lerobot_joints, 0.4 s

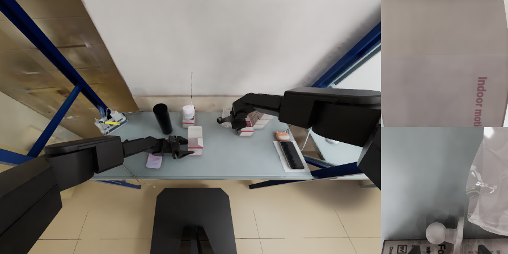R joints -59 26 98 -54 -38 44 53, 575 -243 30, 1 -23 -97, 100 0 1, 35. L joints 35 -26 -87 58 19 -32 51, 438 16 64, 0 -100 -1, -100 0 0, 47. Torso joints 0. Base. Camera 220 26 627, 51 -1 -86, -1 -100 0
{"right_j1.pos": -58.9, "right_j2.pos": 26.0, "right_j3.pos": 97.5, "right_j4.pos": -53.7, "right_j5.pos": -37.6, "right_j6.pos": 44.0, "right_j7.pos": 53.1, "right_grip.pos": 35, "left_j1.pos": 35.3, "left_j2.pos": -25.9, "left_j3.pos": -87.0, "left_j4.pos": 57.8, "left_j5.pos": 19.4, "left_j6.pos": -31.6, "left_j7.pos": 51.1, "left_grip.pos": 47, "t1.pos": 0.0, "forward.pos": 0.0, "left.pos": 0.0, "turn_left.pos": 0.0}

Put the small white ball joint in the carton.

{"right_j1.pos": -58.2, "right_j2.pos": 25.0, "right_j3.pos": 98.0, "right_j4.pos": -51.5, "right_j5.pos": -36.3, "right_j6.pos": 43.9, "right_j7.pos": 51.5, "right_grip.pos": 35, "left_j1.pos": 35.1, "left_j2.pos": -26.2, "left_j3.pos": -87.1, "left_j4.pos": 58.2, "left_j5.pos": 19.3, "left_j6.pos": -31.3, "left_j7.pos": 50.4, "left_grip.pos": 45, "t1.pos": 0.0, "forward.pos": 0.0, "left.pos": 0.0, "turn_left.pos": 0.0}
